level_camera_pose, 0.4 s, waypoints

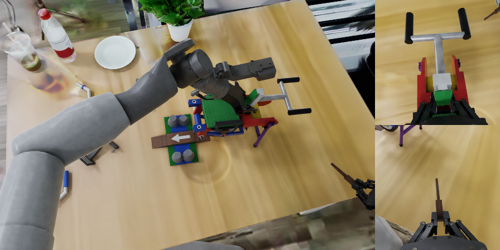R 479 819 202, -54 50 68, 78 -1 63, 10. L 166 701 395, 63 77 10, 15 1 -99, 20. Camera 878, 0 90 43, 100 0 0
R620705301446550568578499563010 L541675349563577510515501401020

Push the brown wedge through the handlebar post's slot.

R585697309462546580591503541000 L541675349563577510515501401000
